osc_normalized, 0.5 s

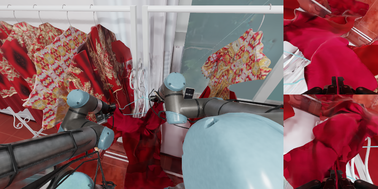R 478 -45 1289, 52 15 -84, -19 98 6, 6. L 416 239 1246, 51 -16 -85, -28 90 -34, 6. Camera -112 -1 1853, 75 7 -65, 6 -100 -4

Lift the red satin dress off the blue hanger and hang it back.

[-0.005, -0.149, 0.026, 0.115, 0.023, -0.051, 1.00, 0.005, -0.105, 0.002, -0.012, -0.006, -0.032, 1.00]
